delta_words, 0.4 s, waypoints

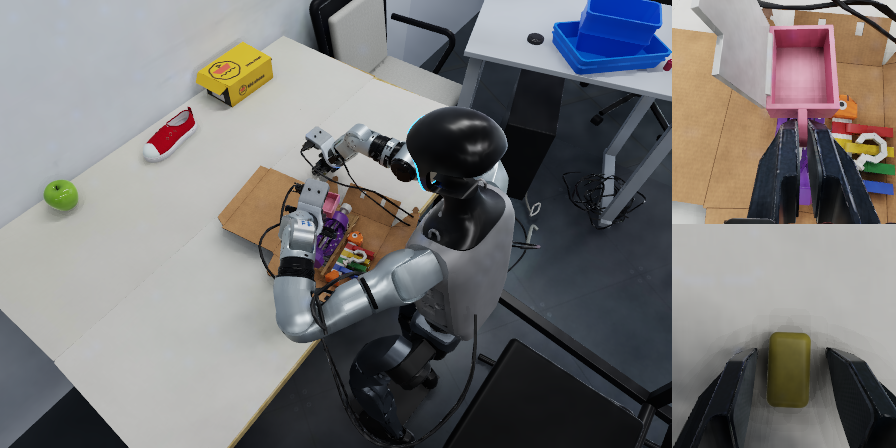R -42 946 886, -44 82 36, 63 0 78, 41. L -30 812 613, 26 68 68, 94 -1 -34, 5. Camera 958, 0 81 59, 100 0 0

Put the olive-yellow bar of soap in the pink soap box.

R down 3 near 2 tipaway 0 close 3 L right 0 tipaway 0 close 5
